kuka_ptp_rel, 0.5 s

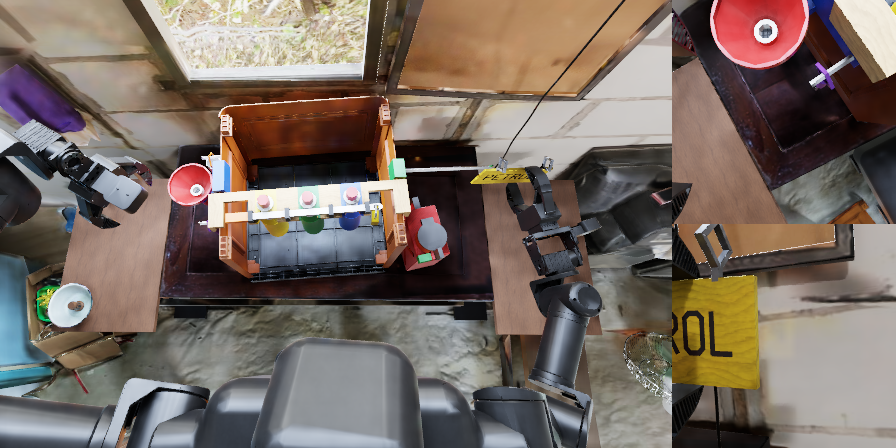R joints 4 -30 -24 -83 -125 38 -2, 530 -450 195, 97 22 -6, -8 7 -99, 80. L joints 21 115 14 -95 18 -19 -77, 408 433 307, -3 -2 -100, -87 50 2, 94. Camera 150 -1 1049, 28 1 -96, 0 -100 -1

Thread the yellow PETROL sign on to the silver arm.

R: PTP_REL {A1 2.24, A2 3.34, A3 0.17, A4 -6.50, A5 1.05, A6 -3.09, A7 -2.97}
R: GRIP(39.4)
